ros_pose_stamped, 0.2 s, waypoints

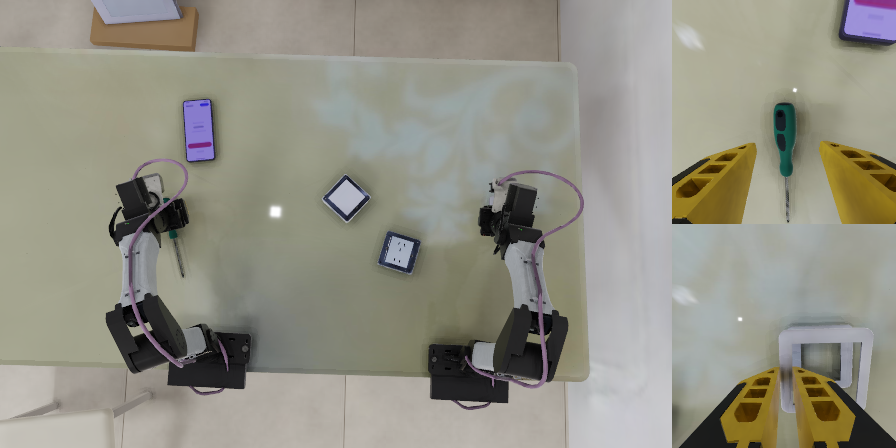R 347 -348 50, 36 0 -93, 3 -100 1, 12. L 307 431 57, 29 9 -95, 29 -96 0, 63. Camera 133 14 1422, 12 1 -99, 5 -100 0
right_pose: {position: {x: 0.3466, y: -0.3478, z: 0.0497}, orientation: {x: 0.983, y: 0.017, z: 0.181, w: 0.004}}
right_gripper: {position: 0.0116}
left_pose: {position: {x: 0.3070, y: 0.4312, z: 0.0569}, orientation: {x: -0.977, y: -0.146, z: -0.151, w: 0.022}}
left_gripper: {position: 0.0631}

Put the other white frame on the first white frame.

right_pose: {position: {x: 0.3560, y: -0.3571, z: 0.0454}, orientation: {x: 0.983, y: 0.022, z: 0.181, w: 0.004}}
right_gripper: {position: 0.0000}
left_gripper: {position: 0.0625}
